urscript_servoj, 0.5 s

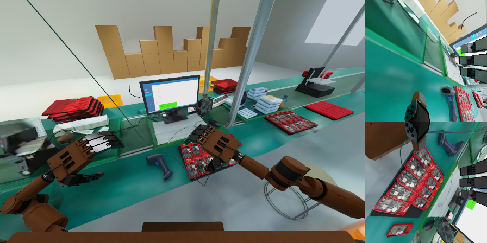R joints 149 -44 -154 -120 -1 18 54, 454 -117 141, 9 -4 -99, -99 4 -10, 114, tips -129 -29 147, -226 -162 111, -203 -195 108, -176 -221 95. L joints -91 -91 -157 92 -111 -114 -78, 440 424 116, 33 -1 -94, 94 1 33, 121, tips -131 38 143, -217 178 106, -191 208 105, -161 233 94. Torso joints 513. Base. Camera 83 -2 672, 79 0 -61, 0 -100 0
servoj([2.5934, -0.7717, -2.6859, -2.0881, -0.0151, 0.3164, 0.9494]) # right
rq_move(0) # right
set_thumb([-0.129, -0.029, 0.147]) # right
set_index([-0.226, -0.162, 0.111]) # right
set_middle([-0.203, -0.195, 0.108]) # right
set_ring([-0.176, -0.221, 0.095]) # right
servoj([-1.5830, -1.5912, -2.7447, 1.6046, -1.9289, -1.9978, -1.3583]) # left
rq_move(0) # left
set_thumb([-0.131, 0.038, 0.143]) # left
set_index([-0.217, 0.178, 0.106]) # left
set_middle([-0.191, 0.208, 0.105]) # left
set_ring([-0.161, 0.233, 0.094]) # left
set_torso([0.513])
set_base([0.000, 0.000, 0.0000])

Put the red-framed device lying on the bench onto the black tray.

set_thumb([-0.129, -0.030, 0.147]) # right
set_middle([-0.203, -0.194, 0.109]) # right
set_index([-0.216, 0.178, 0.106]) # left
set_middle([-0.191, 0.208, 0.106]) # left
set_ring([-0.160, 0.232, 0.095]) # left
set_base([0.019, -0.011, 0.0491])
